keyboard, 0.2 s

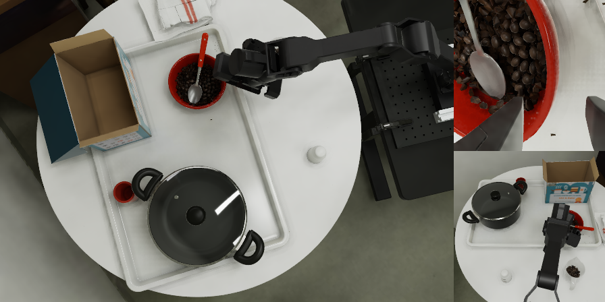R 12 1036 339, -51 85 8, 84 52 -16, 28. Camera 1138, -1 99 15, 100 1 0

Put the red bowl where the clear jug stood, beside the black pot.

> a15 f24 w3 x1
